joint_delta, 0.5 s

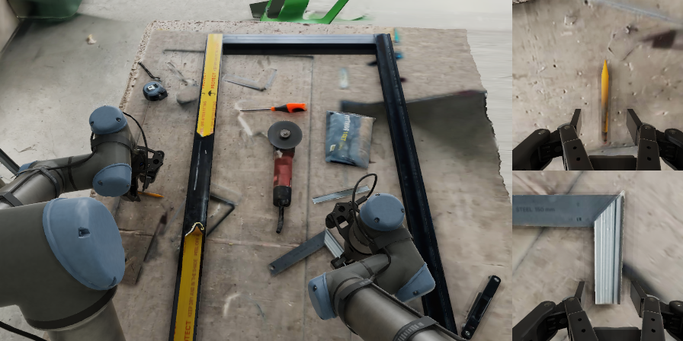R joints -66 -102 -131 -34 91 -14, 451 -246 22, 4 2 -100, 59 -80 1, 56. L joints -75 -121 -100 -48 90 113, 629 328 19, 0 0 -100, -99 15 0, 55. Camera 75 -35 1014, 54 4 -84, 6 -100 0

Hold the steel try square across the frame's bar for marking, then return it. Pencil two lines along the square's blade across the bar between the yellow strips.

R501497498505500501460 L501497498503500501461
